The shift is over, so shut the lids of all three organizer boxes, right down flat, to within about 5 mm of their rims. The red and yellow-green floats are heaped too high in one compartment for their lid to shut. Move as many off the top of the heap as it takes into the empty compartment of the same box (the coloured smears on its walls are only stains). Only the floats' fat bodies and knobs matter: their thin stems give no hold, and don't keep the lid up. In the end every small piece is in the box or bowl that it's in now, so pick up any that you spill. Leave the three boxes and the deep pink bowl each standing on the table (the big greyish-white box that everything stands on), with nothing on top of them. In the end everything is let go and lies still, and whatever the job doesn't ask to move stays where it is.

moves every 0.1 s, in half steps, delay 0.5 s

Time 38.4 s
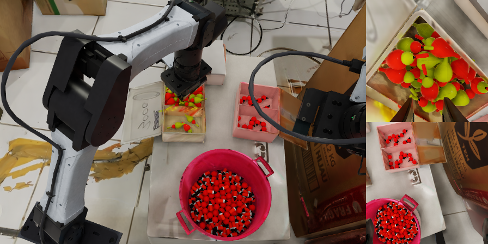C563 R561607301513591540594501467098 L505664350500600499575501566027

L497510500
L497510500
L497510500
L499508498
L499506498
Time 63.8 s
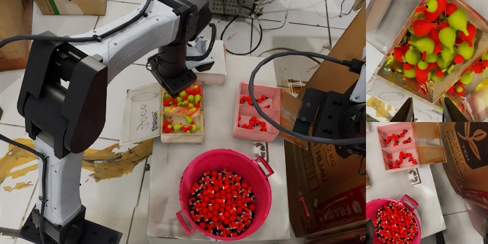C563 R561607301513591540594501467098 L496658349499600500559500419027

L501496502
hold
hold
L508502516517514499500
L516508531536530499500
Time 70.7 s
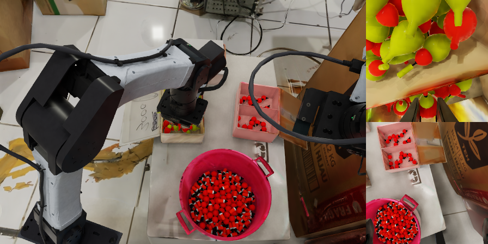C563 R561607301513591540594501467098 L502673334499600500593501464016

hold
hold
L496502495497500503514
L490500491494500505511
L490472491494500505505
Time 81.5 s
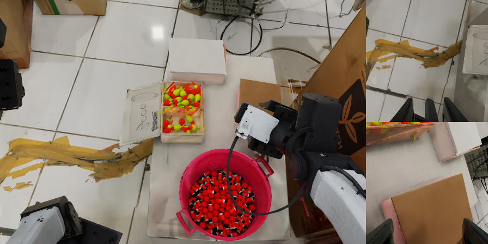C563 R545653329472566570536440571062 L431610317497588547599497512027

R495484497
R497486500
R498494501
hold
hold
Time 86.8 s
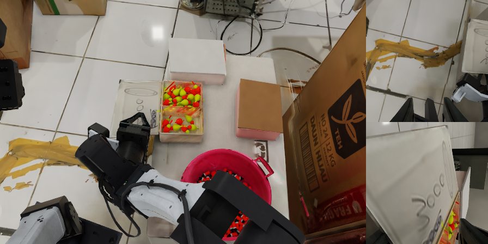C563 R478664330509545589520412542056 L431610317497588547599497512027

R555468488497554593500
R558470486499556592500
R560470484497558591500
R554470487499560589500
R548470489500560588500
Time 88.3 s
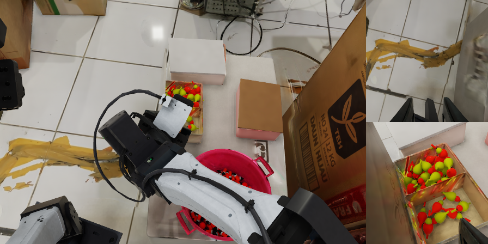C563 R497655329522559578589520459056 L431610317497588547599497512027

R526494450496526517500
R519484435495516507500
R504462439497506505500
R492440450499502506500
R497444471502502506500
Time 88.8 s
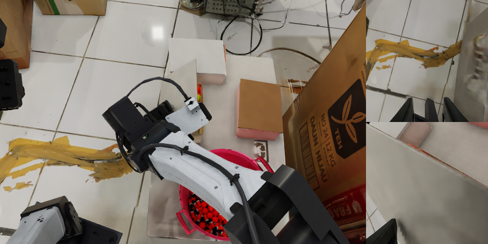C563 R502659332532565569557545431056 L431610317497588547599497512027

R506456485
R511468491
R511474494
R509472495
R509472495
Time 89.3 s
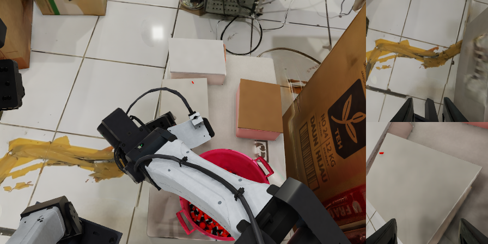C563 R501657323533568566550547427056 L431610317497588547599497512027

R507474496
R504482499
R503492500
hold
hold
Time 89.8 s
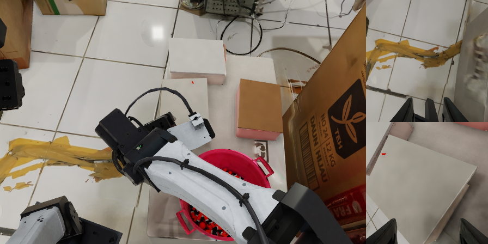C563 R502655322533568565549547426056 L431610317497588547599497512027

hold
hold
R503474487497502497504
R505448472496504493500
R500420469499502496500
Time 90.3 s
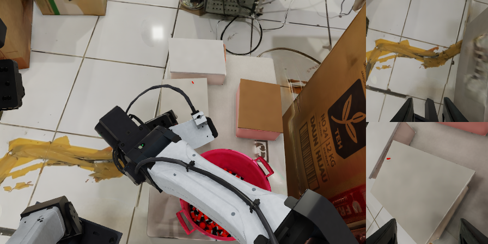C563 R502652322533568566548548426056 L431610317497588547599497512027

R493404464
R493416470500500497500
R492434478500500497500
R502470483496500495500
R507492486495500494500
R508502491495500494500
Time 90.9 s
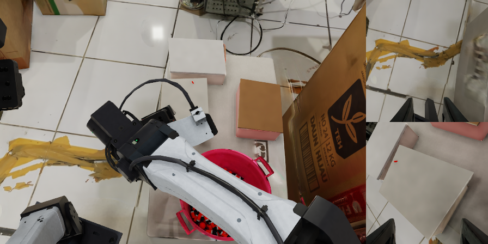C563 R501644320533568565547548426059 L431610317497588547599497512027

R505504493
R502502496
hold
hold
hold
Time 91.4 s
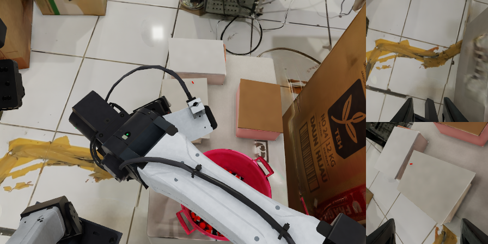C563 R499633317533568566547549426059 L431610317497588547599497512027

hold
hold
hold
hold
hold
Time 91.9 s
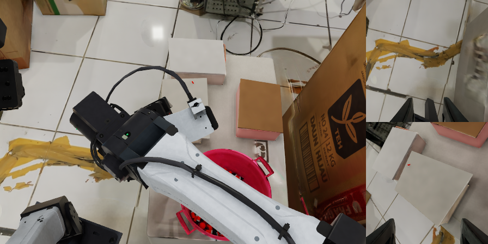C563 R499633317533568565547548426059 L431610317497588547599497512027

hold
hold
hold
hold
hold
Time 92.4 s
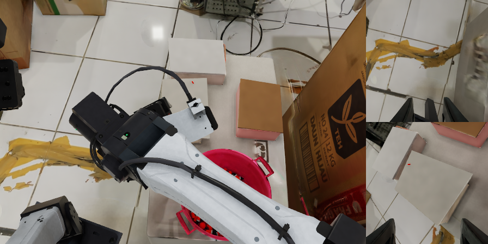C563 R499633317533568565547548426059 L431610317497588547599497512027

hold
hold
hold
hold
hold
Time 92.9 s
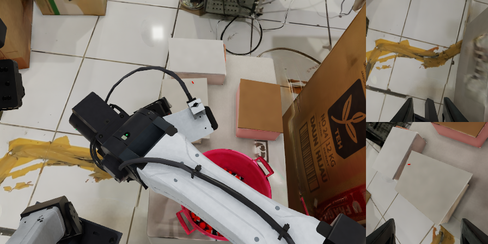C563 R499633317533568565547548426059 L431610317497588547599497512027

done
